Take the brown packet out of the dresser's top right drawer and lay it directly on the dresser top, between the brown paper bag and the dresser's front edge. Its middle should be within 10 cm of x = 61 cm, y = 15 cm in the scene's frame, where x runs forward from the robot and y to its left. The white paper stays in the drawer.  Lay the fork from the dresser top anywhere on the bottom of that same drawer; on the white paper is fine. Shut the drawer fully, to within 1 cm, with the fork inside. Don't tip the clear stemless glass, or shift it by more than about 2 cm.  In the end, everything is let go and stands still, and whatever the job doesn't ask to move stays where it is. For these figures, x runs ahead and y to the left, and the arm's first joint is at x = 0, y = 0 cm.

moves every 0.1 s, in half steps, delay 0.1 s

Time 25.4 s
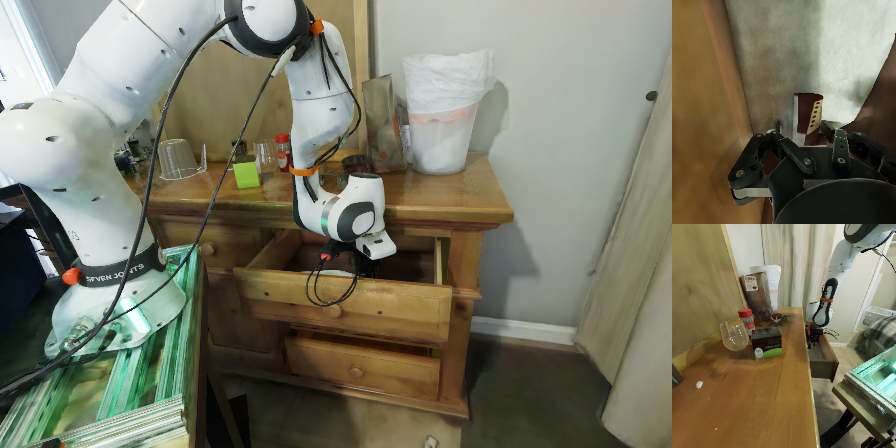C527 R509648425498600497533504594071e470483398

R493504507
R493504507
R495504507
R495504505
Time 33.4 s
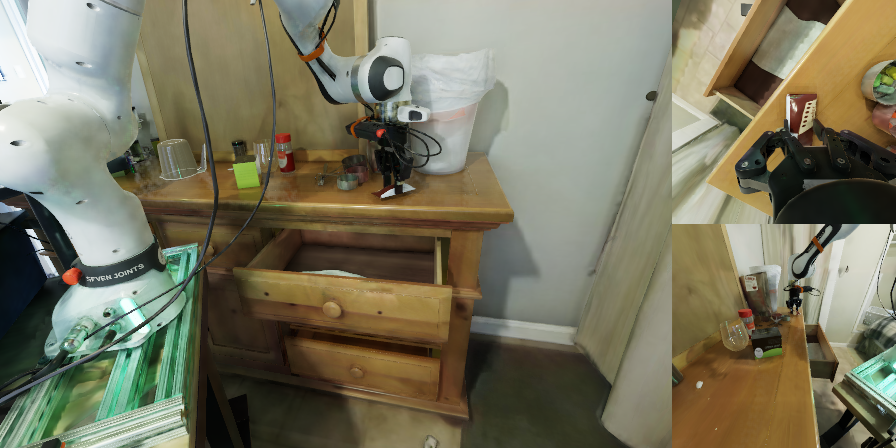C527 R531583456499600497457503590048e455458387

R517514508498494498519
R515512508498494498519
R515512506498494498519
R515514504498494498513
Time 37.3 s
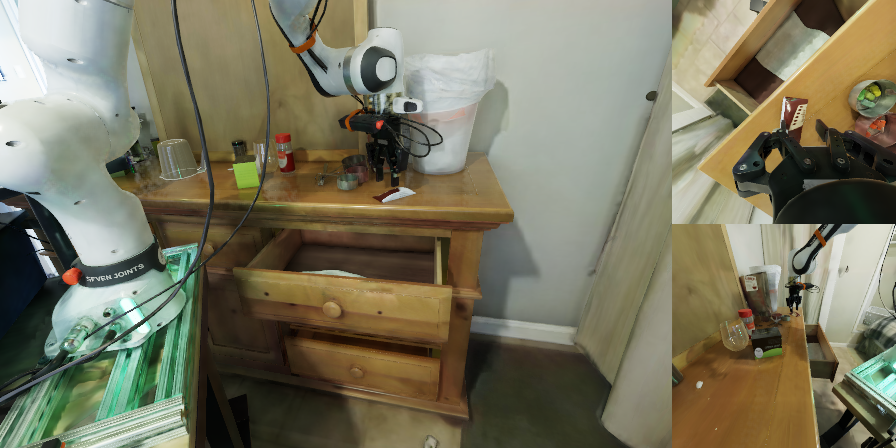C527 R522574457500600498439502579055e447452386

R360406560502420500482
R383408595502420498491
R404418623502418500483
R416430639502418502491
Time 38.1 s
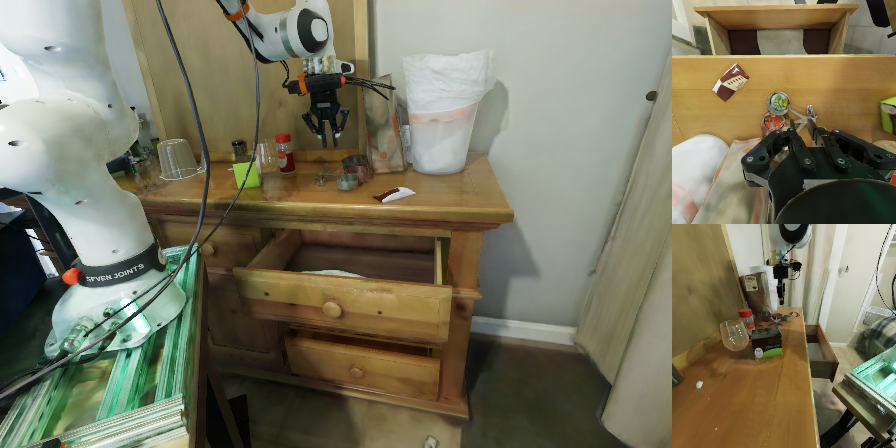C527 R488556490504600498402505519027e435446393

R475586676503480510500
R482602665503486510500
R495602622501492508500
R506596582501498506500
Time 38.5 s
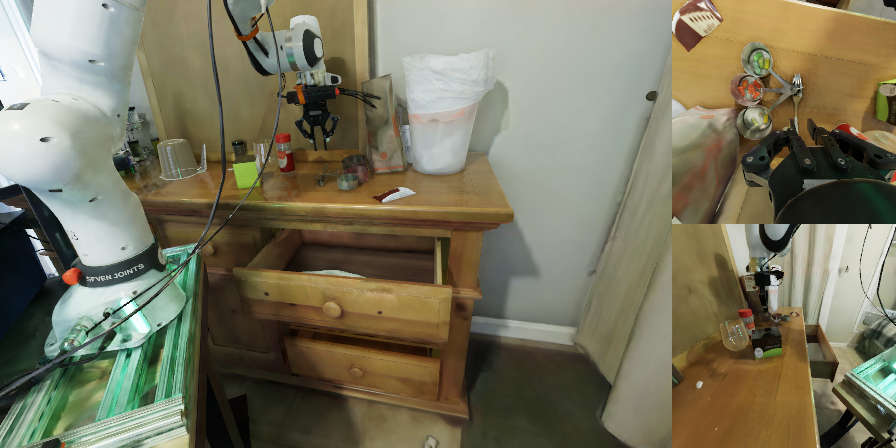C527 R481567512502600500400502507027e446457403

R518566548
R522538530
R521514526
R519504522
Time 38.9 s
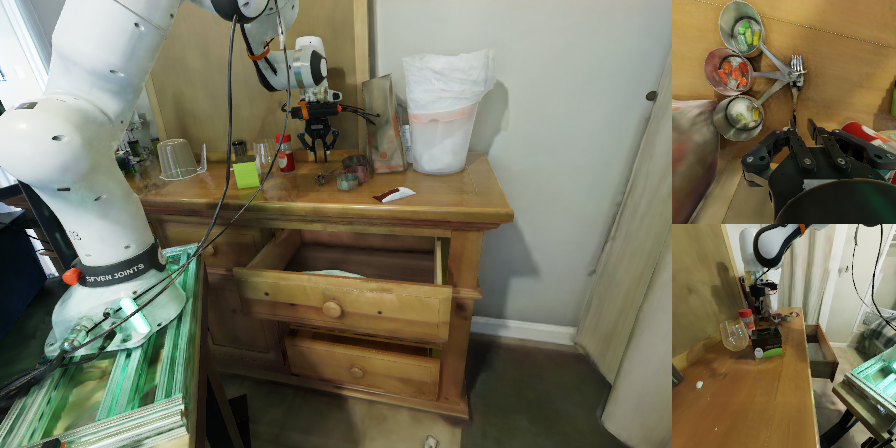C527 R481575515499600500400499507027e451464408

R515502520
R512506519
R510508515
R507510511
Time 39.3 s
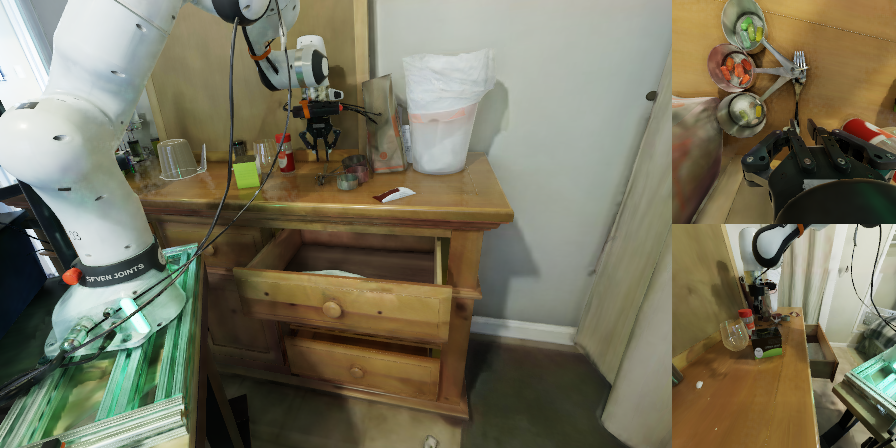C527 R483574517500600501400500507027e452465409

R505506505
hold
hold
R500496496
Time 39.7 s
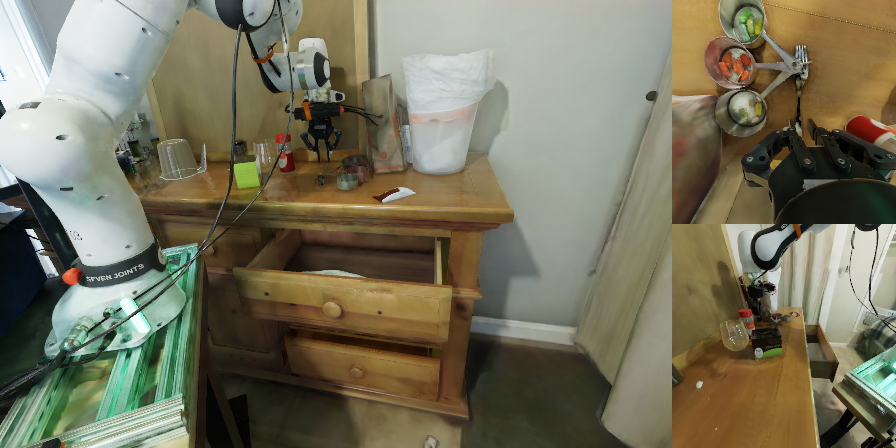C527 R483576518500600501400500508027e452467410

R498496496
R498498496
R498498496
R498498496
R498498496
R498498496
R498498496
R494516483504500500500
R492536469510498499500
R492544469510498499500
R495544472510500499500
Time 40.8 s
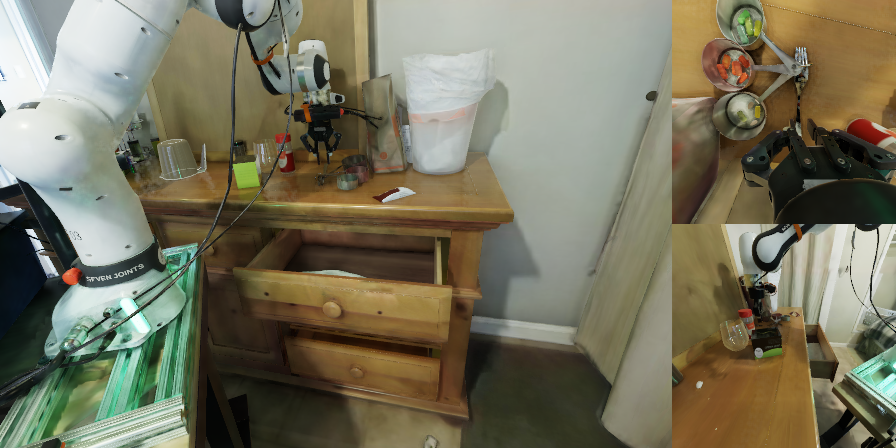C527 R483579516500600501400500507027e453466409

R498538482508500499500
R499532494508500499500
R500522500508500499500
R500514504508502499500
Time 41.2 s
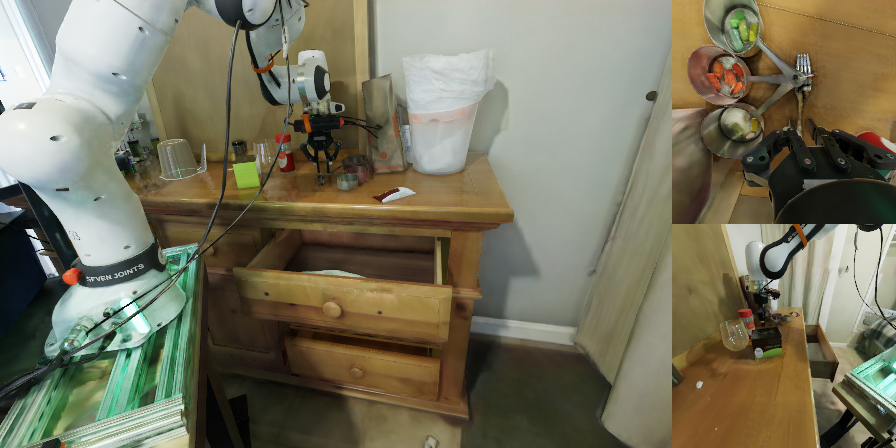C527 R482584513500600502400500507027e454466408

R501510506508502499500
R501508506508502499500
R501508506506500499472
R503506506506500499472
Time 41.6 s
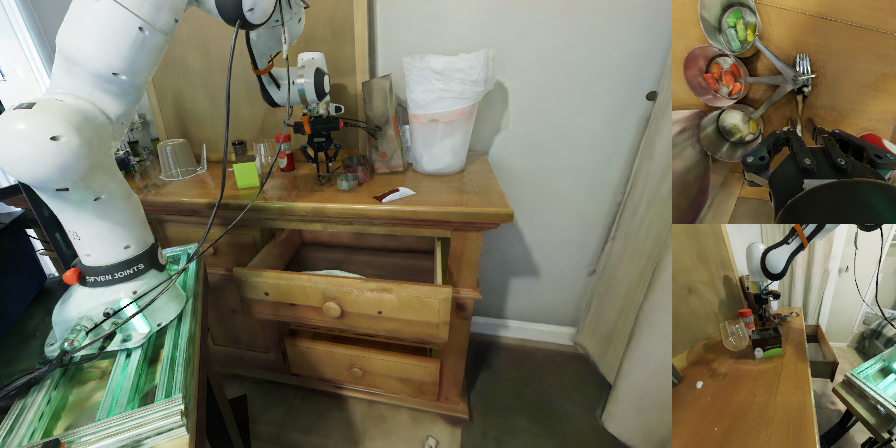C527 R482584513500600503400500507025e454466408

R502506504506500499475
R502504502504500500484
R500504500502500500492
R500504498502500500493
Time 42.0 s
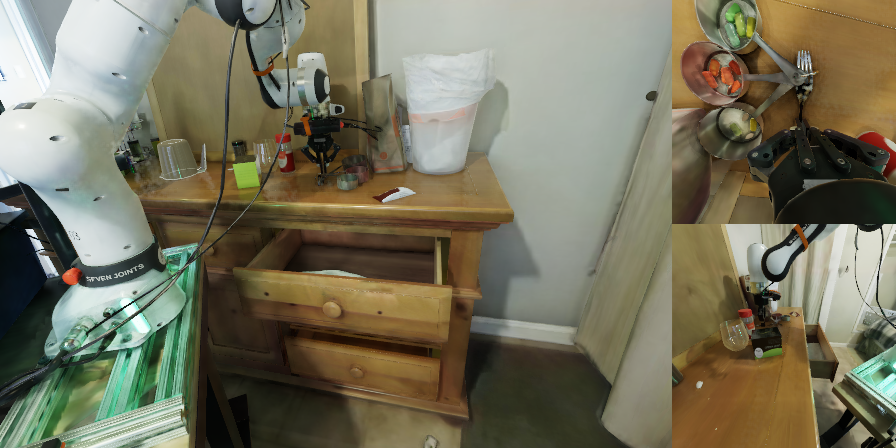C527 R482584514501600505400500507007e454466408

R500504498502500500493
R500504498
R498504498
R498504498
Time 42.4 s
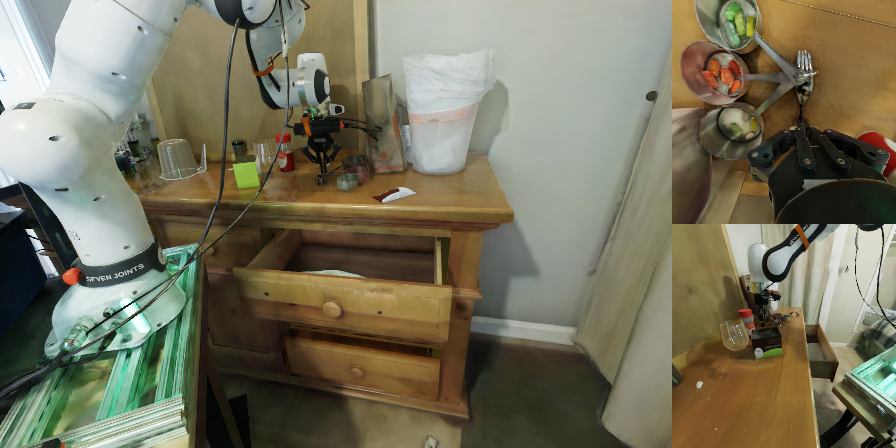C527 R482584514501600506400500507007e454466407

R498504498
R499504510
R501502524
R501500538
R502498552
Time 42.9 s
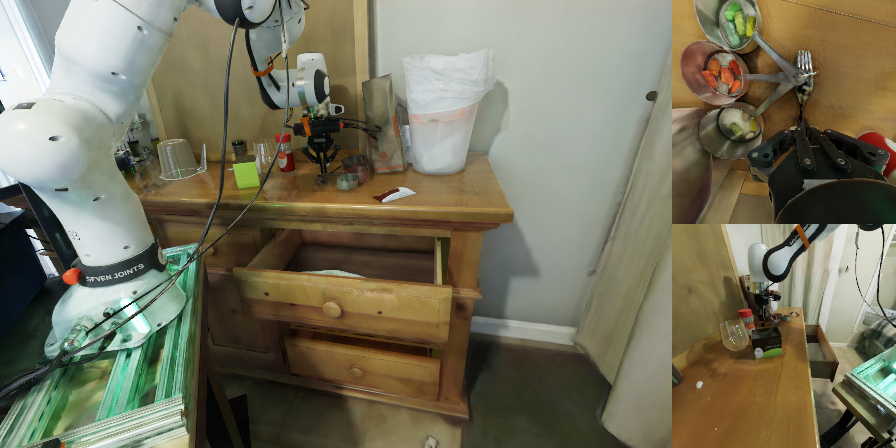C527 R482584514501600506400501507007e454467408

R502494562
R502490566
R497470557
R492452547
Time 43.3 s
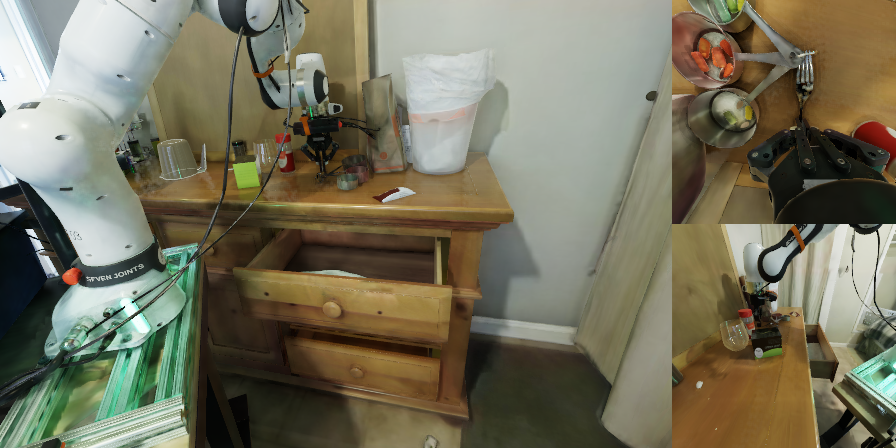C527 R481584521501600508400501507007e454468411

R492418531494502503493
R493392521494502503493
R495406511494502503493
R496430502494502503493
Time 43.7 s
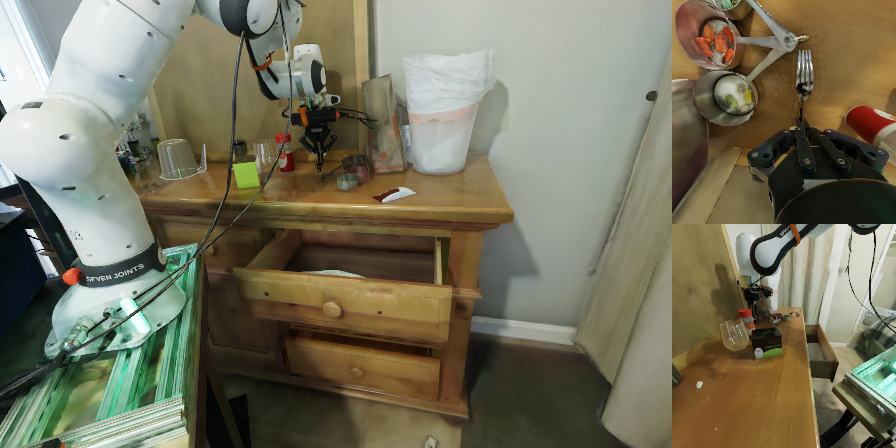C527 R480575526502600508400502507007e452468412

R496456497495500505493
R493474495495500507493
R494480497495500507493
R494480497495500507493
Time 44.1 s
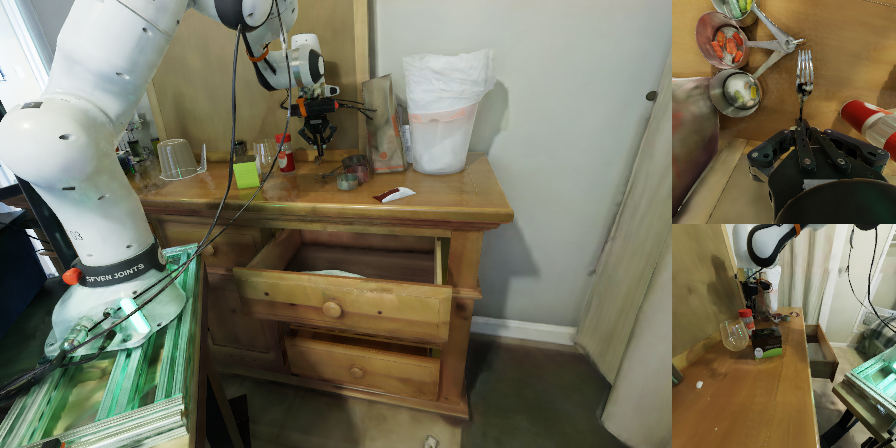C527 R480572525503600507400502508007e451466412

R494480499497498504493
R496484500
R500492500
hold
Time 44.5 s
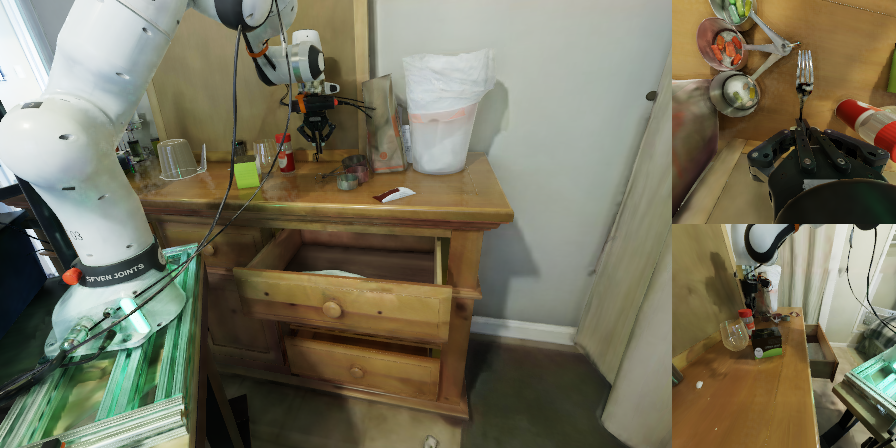C527 R480569525501600506400500508007e451466412

hold
hold
hold
hold
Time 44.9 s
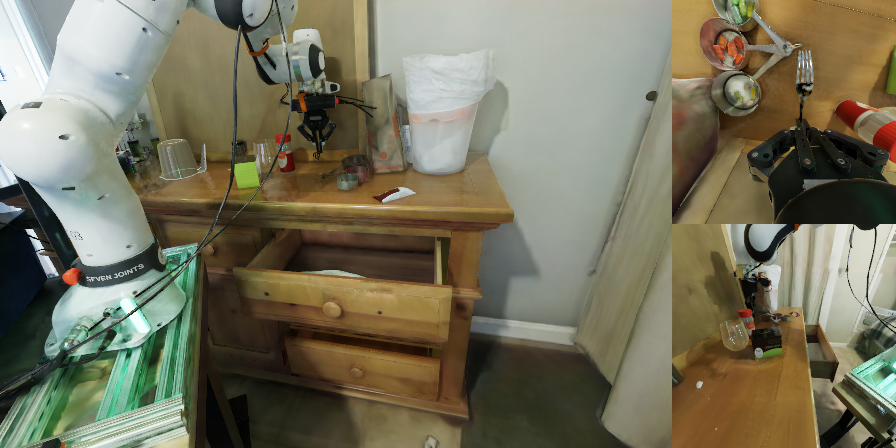C527 R480569525500600505400500507007e451466411

hold
R501482474496510502493
R502464449493520507493
R504440401487536510493
R503420363483548510493
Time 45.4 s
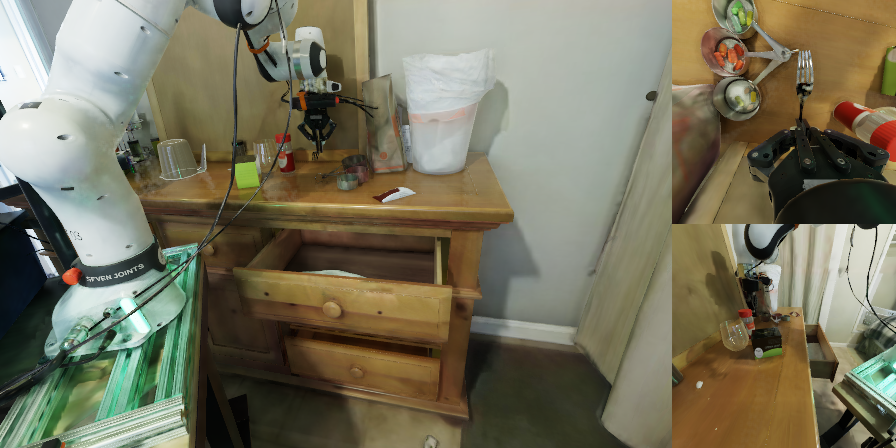C527 R480566521496600503401496513007e450463408

R502430324481566506493
R502446302476580501493
R498474287473590497493
R495492281473592495493
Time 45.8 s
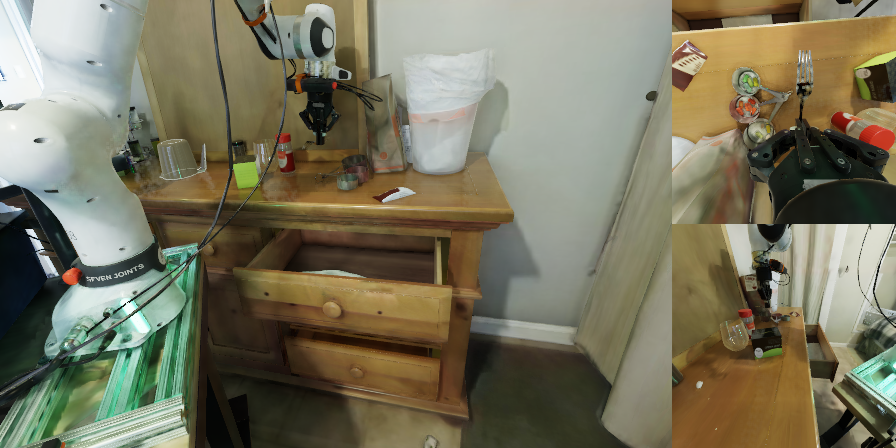C527 R483556498489599496412492546007e443452397

R495502279473594493493
R495506279473594491493
R499510282473596491493
R502516284470598490493
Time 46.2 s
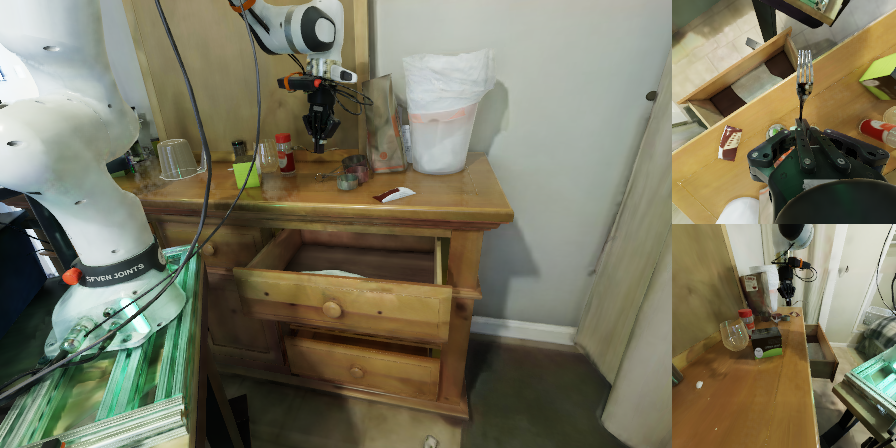C527 R483557468483598490440498580007e429442388

R503546298479588491493
R503574314487578490493
R503614342499564488493
R505644364504554487493
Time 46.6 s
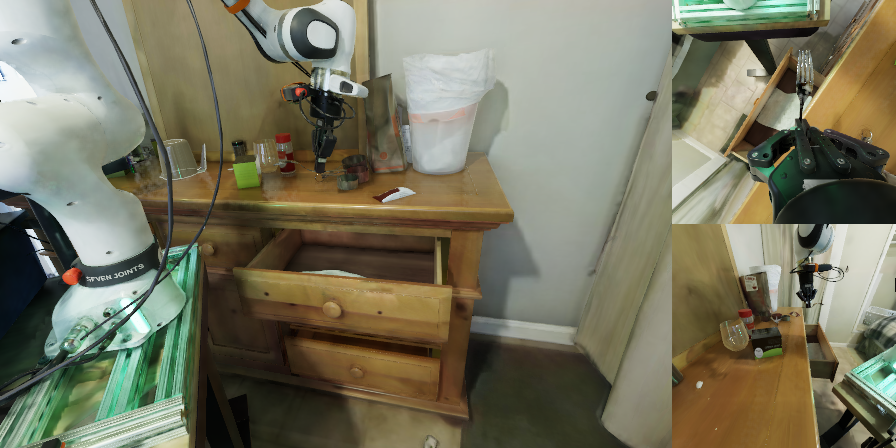C527 R484565440479597489475505597007e420438385

R504666389508546487493
R503678409510542487493
R506690447510530483493
R507700479508518481493
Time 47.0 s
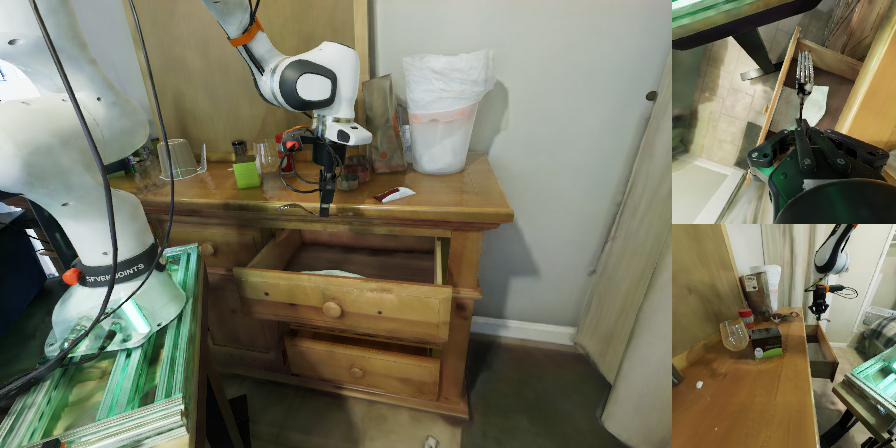C527 R486588423485599496495503600007e428441382

R504700514510510481493
R498696536510508483493
R496680547508506485493
R502666548504504483493
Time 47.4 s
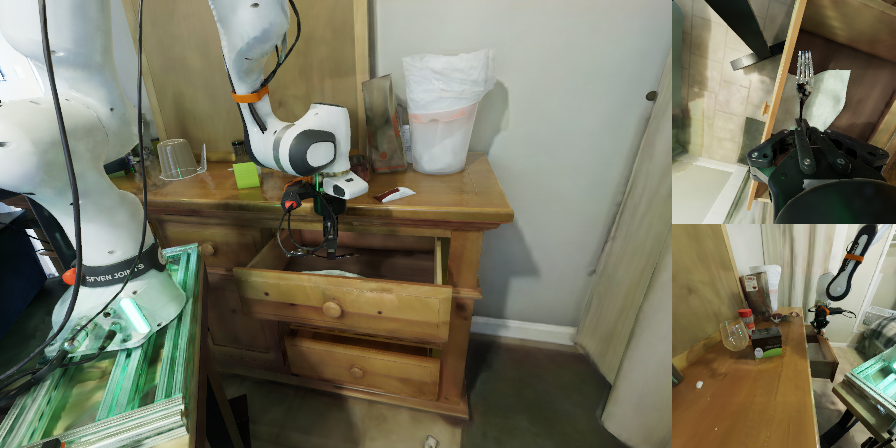C527 R487615422495600499499501600007e448452384

R508648551502502486493
R510638551500502486493
R507622543501502490493
R504612532503500494493
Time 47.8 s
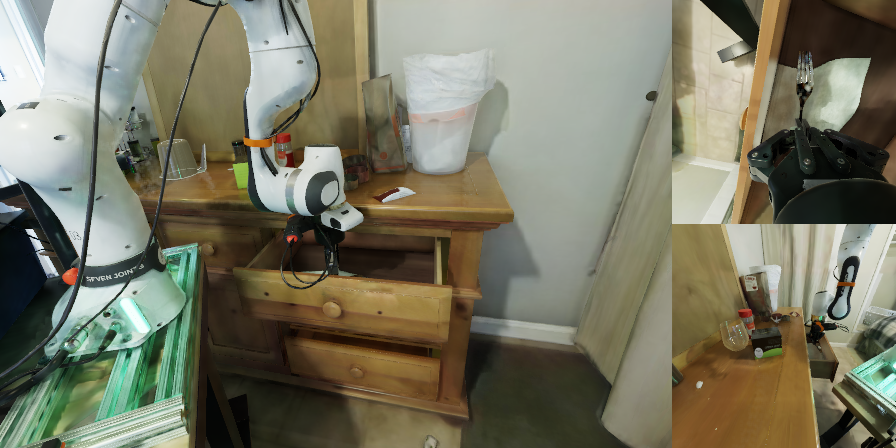C527 R488633427502600498500502600007e458467399

R499590522
R498572512
R495548511
R493530511
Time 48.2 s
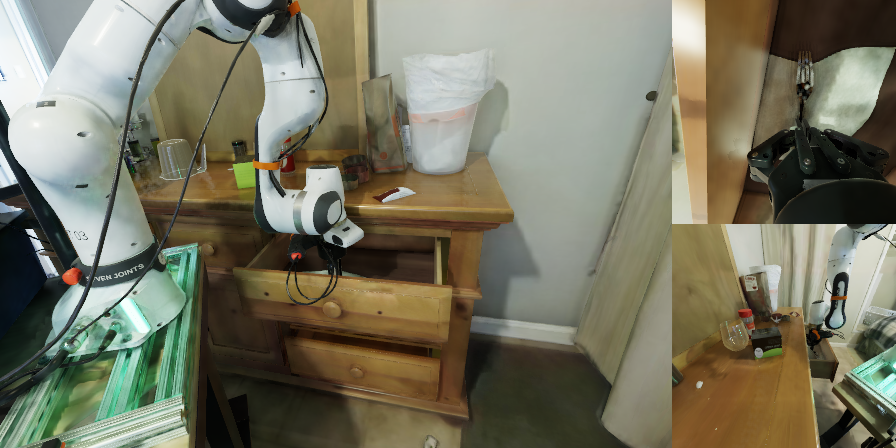C527 R489644428503600498499502600007e461476408

R490518513504502500521
R488512514504502501521
R485510512504502501520
R485510510504502501511
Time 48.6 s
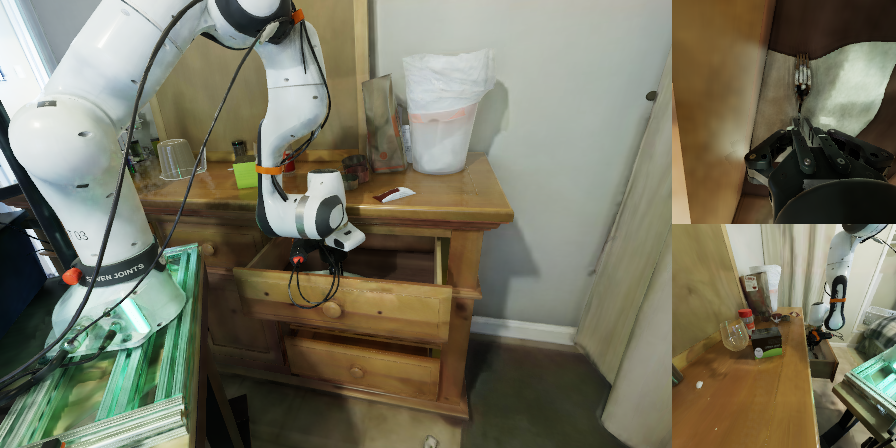C527 R490645429504600499499502600025e462478409

R489508507
R493506505
hold
hold
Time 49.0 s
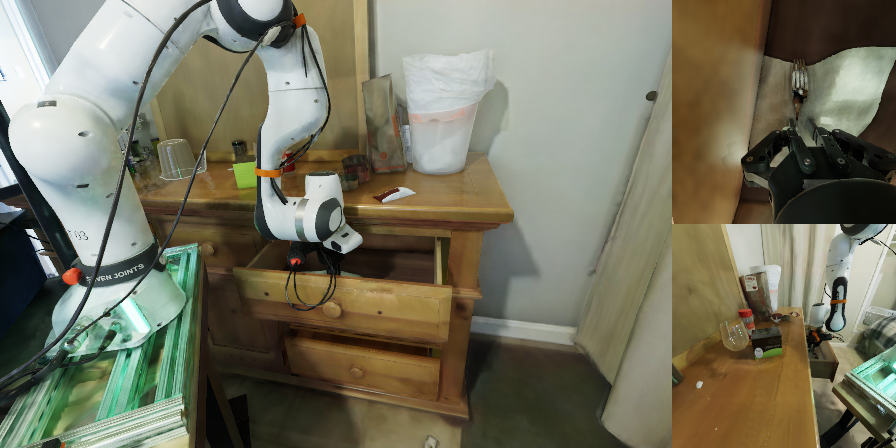C527 R488646430503600500500500600028e462479410

hold
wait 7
R499468492500500504500
R500438486501500508500
R501402476502500514500
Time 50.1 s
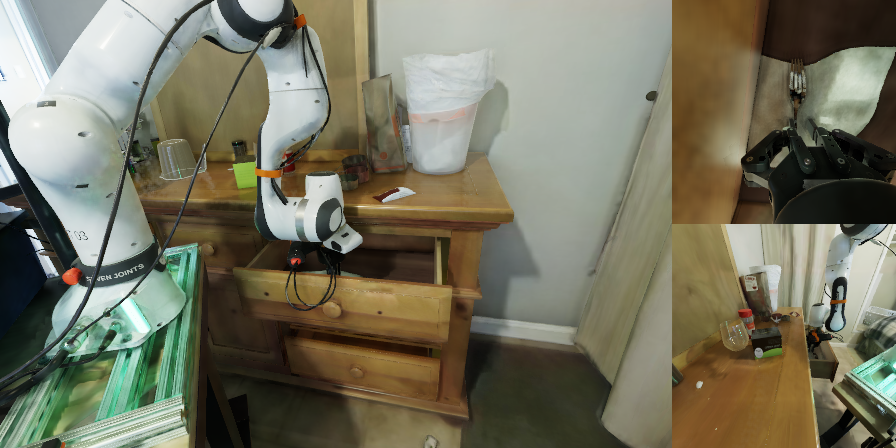C527 R488645431502600501500499600028e463477405

R505372461500496516500
R510356450506484519500
R508374449508480515500
R503376445514470516500
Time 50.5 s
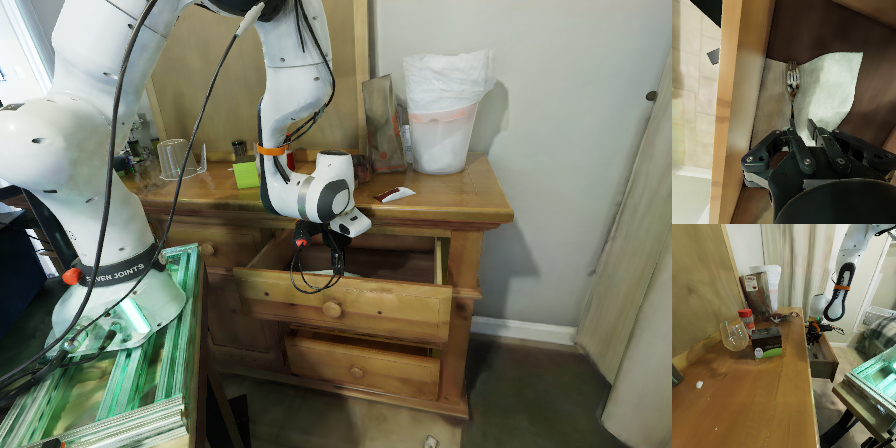C527 R492629429495600506498494600028e463467385

R494406452512472515500
R496404448516464518500
R494420452516468516500
R501404443522460517500
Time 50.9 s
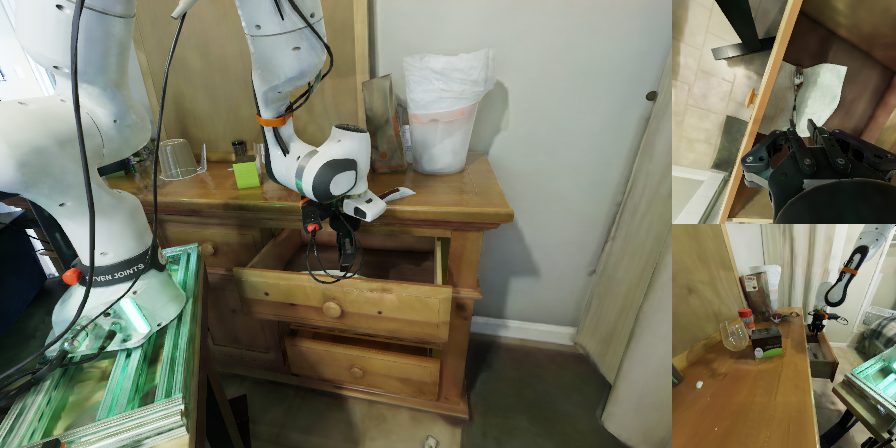C527 R495615424487598513485485598028e458459365

R498422450518466514500
R504438417533460510500
R499462426529468506500
R505472393545460505500
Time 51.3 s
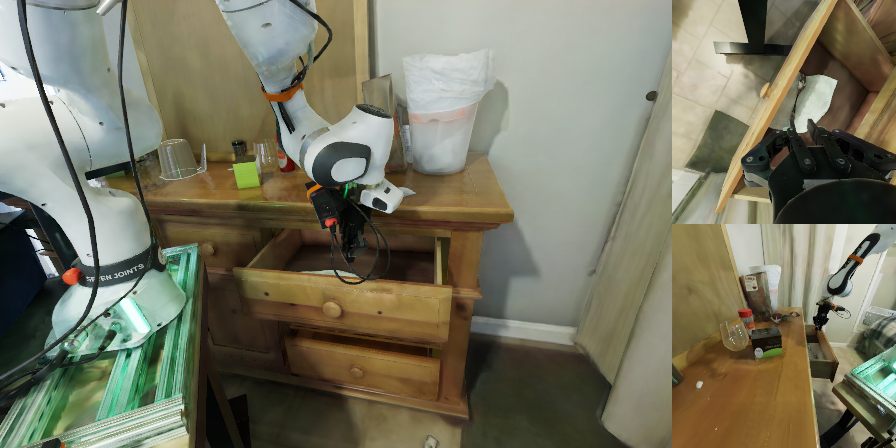C527 R498605414481596522470473592028e451458349

R508498384559454505500
R515518377573448503500
R525574412572458495500
R531622456569470489500
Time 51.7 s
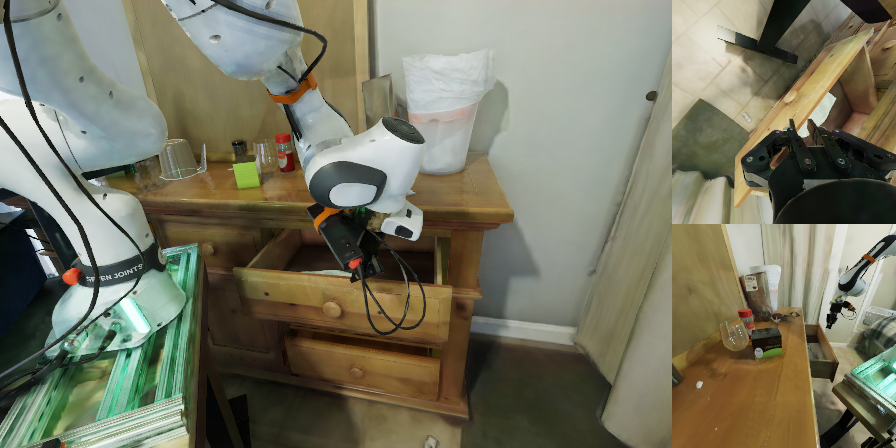C527 R500606392474589538452454574028e446466329

R526658497563478484500
R522678517554482483500
R523652536544488484500
R523624541534492486500
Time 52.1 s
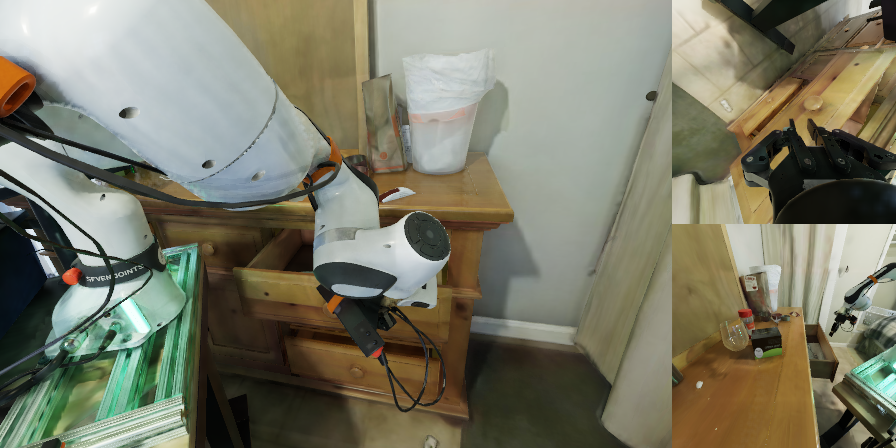C527 R501628388475578557443440556028e447489312

R524576549523494489500
R524540551511494491500
R526516551505494491500
R524506547501494494500
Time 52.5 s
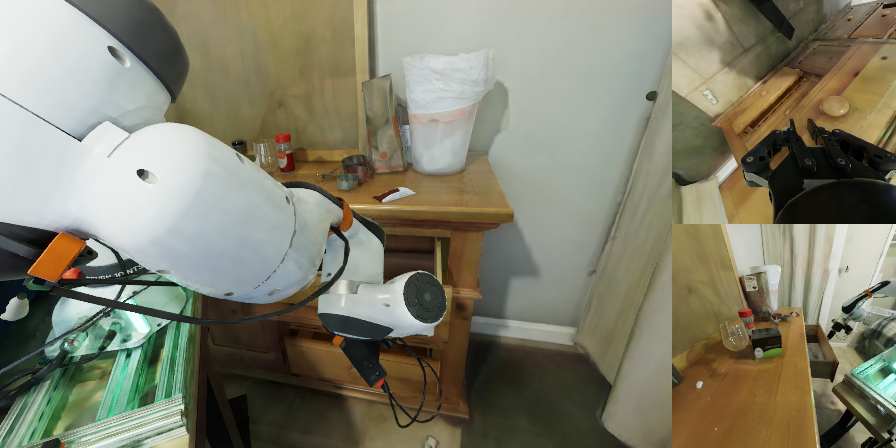C527 R503638396476573564441436550028e450505309

R525502557499496494500
R529500575
R535500604
R540500628
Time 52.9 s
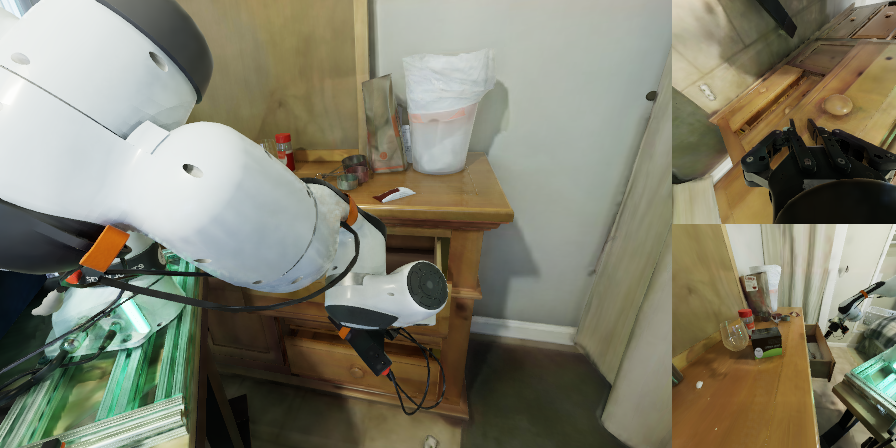C527 R505638402476574563439438549028e455506313

R547500651
R551500667
R552500673506504499500
R552500675506504501500
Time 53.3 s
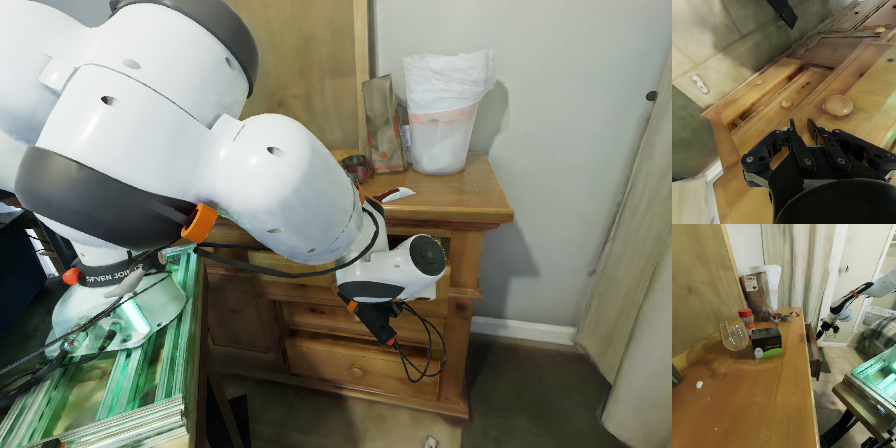C527 R510638420476575561437440549028e464508323

R548500663506504501500
R545500650506506501500
R537500622506506501500
R530500599506506501500
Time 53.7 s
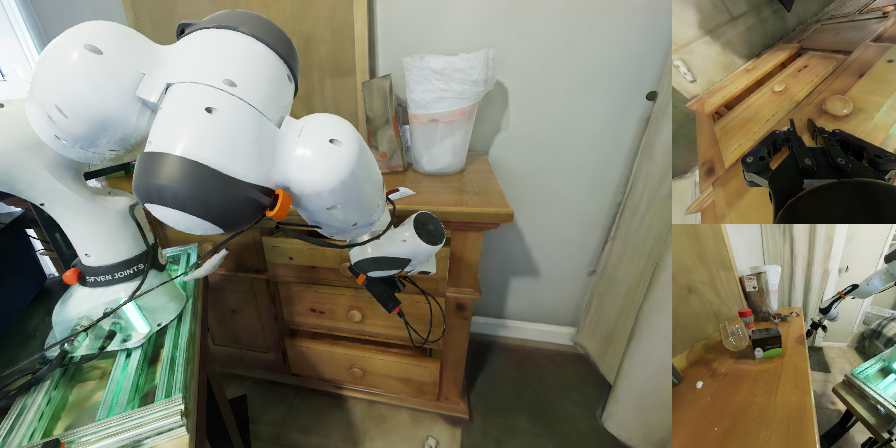C527 R515638439475575561437440549028e472512334

R526500581506506501500
R523500574506506501500
R523500572506506501500
R525500573506506501500
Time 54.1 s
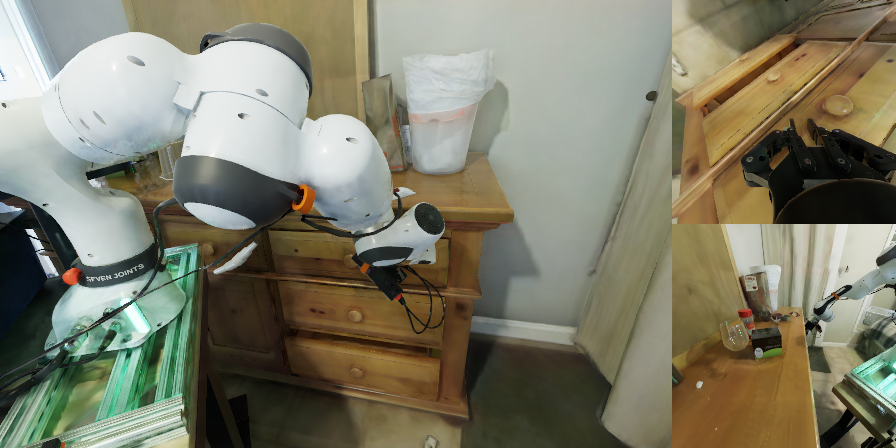C527 R517638447475575561437439549028e475514340

R518500548506506501500
R511500525506506499500
R509498525506506499500
R509498525506506499500
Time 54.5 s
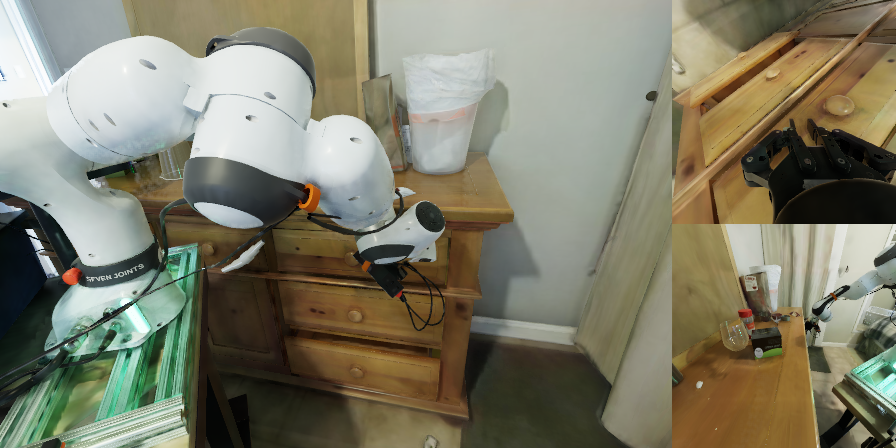C527 R518638449475575561437439549028e476514342

R509498525506506499500
R509498525506506499500
R509498525506506499500
R509498525506504499500
R511498525506504499500
R511498525506504499500
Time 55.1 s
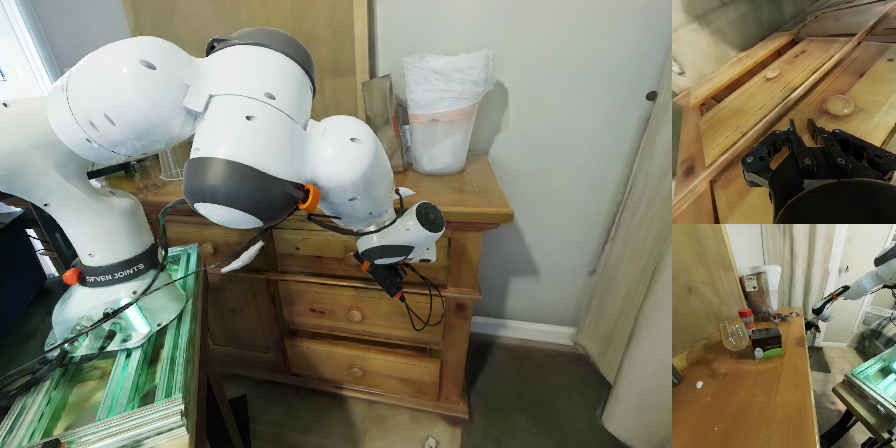C527 R517638449475575562438439549028e476514342

R511498525506504499500
R511498525506504499500
R511498525506504499500
R511498525506504497500
R511498525506504497500
R506490501506504497515
R503482477506504497515
R497470444506502499534
R485460415506500499525
